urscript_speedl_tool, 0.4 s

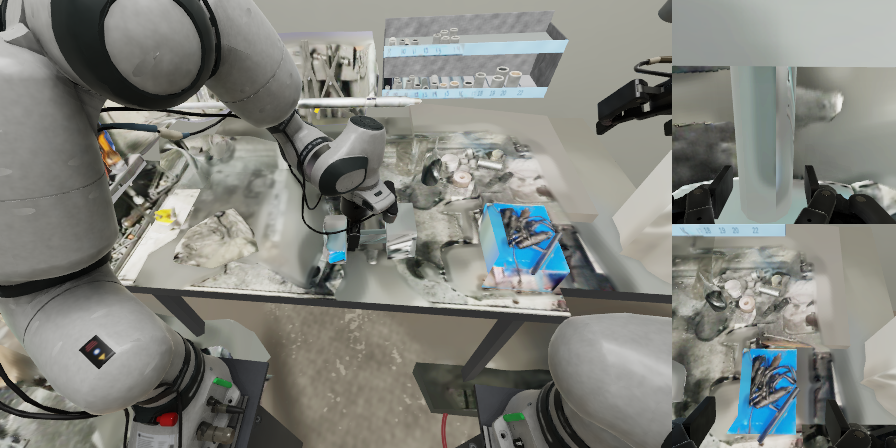R 432 296 424, 7 86 50, 99 1 -15, 89. L -8 673 536, -12 99 -4, -3 -4 -100, 63. Camera 699, -6 75 66, 100 7 0

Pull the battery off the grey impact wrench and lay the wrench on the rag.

speedl(in_tool([0.000, 0.000, 0.000, 0.00, 0.00, 0.00]), a=5) # right
rq_move(0) # right
speedl(in_tool([0.003, -0.001, 0.002, 0.01, 0.01, 0.02]), a=5) # left
rq_move(228) # left
